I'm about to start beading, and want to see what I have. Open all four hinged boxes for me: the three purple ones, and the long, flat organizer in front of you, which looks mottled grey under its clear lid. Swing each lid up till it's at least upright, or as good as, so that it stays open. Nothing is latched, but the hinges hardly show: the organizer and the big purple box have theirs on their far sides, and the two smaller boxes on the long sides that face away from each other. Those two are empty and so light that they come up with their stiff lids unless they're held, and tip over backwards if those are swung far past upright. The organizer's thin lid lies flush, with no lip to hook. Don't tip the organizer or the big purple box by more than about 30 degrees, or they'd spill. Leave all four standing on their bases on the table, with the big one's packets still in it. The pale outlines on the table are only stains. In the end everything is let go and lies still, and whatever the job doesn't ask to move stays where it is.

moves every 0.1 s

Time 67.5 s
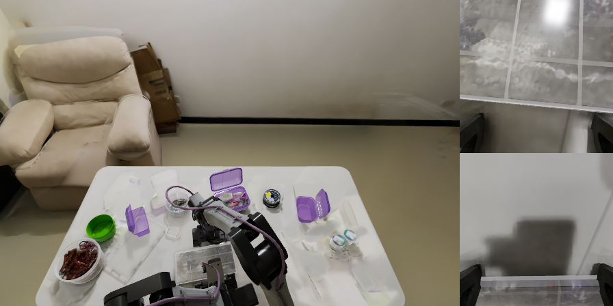C547 R484726339499600498599501516089 L488727309481578560596501529080

R506499490496502498500 L497504501
R506499490496502498500 L497504501
R505499490496501498500 L497504501
R504499490496501498500 L497504501
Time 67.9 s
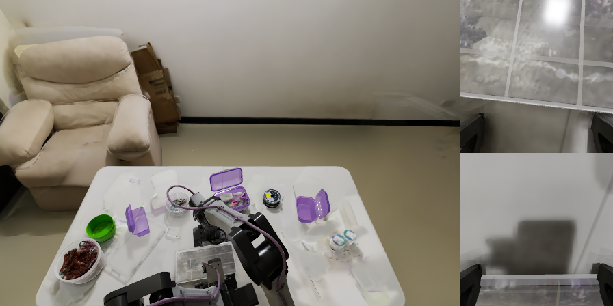C547 R485726339499600498599501515089 L488727309481578560596501528080

R504500490496500498500 L497504501
R504500491496500498500 L497504501
R504500491496500498500 L497504501
R504500491496500498500 L497504501
R504500491496500498500 L497504501
R504500491496500498500 L497504501
R504500491496500498500 L497504501
R504500491496500498500 L497504501
R504500491496500498500 L497504501
R504500491496500498500 L497502501
R504500491496500498500 L497501502
R504500491496500498500 L497500503497500501500
R504500491496500498500 L497499503497500501500
R504500491496500498500 L497498504
R504500491496500498500 L497497504
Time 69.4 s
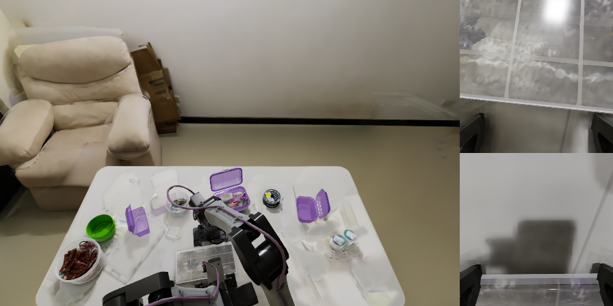C547 R485726339499600498599501515089 L488727309482579559596502527080

R503500491496500498500 L497496505
R503500491496500498500 L497495505
R503500492497500498500 L497494505
R503500492497500498500 L497492505
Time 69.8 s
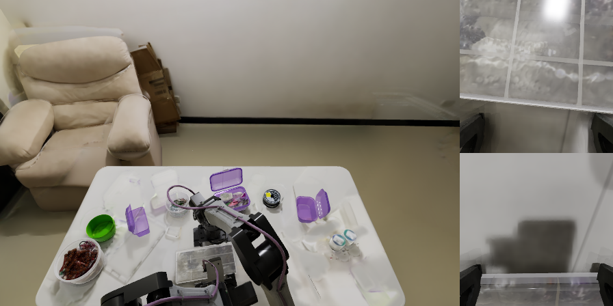C547 R485725339500600498599501514089 L488727309482580558596502526080

R502501492497499499500 L496491506
R502501493497499499500 L497491507501498502500
R501501495 L497490508502498502500
R500502496 L497489509502497502500
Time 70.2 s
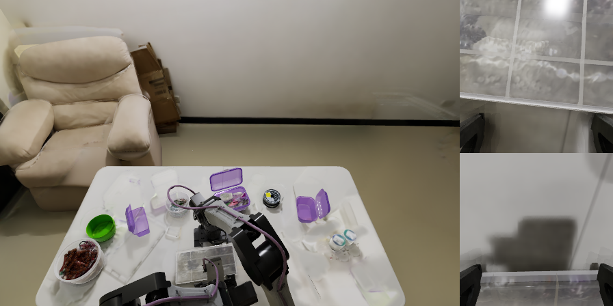C547 R486725338501600497599500512089 L488727308482581556597504525080

R500502496 L497488510503497500500
R500502497499497500500 L497488510504497499500
R499502497499497500500 L498487511505496497500
R499502498 L498487511506496497500
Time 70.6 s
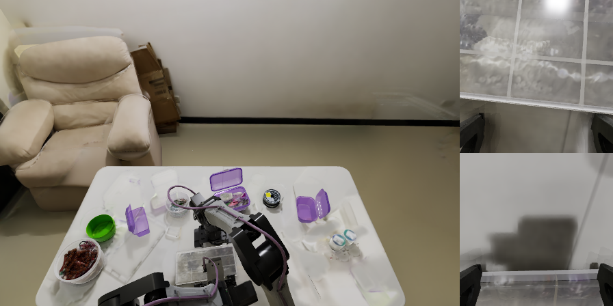C547 R486725337501600495599500512089 L487727307482582554597505525080

R499502499 L498486512507496496500
R498502500 L498486513507495496500
R498502500 L498486513508495495500
R498502501 L498486513508495495500
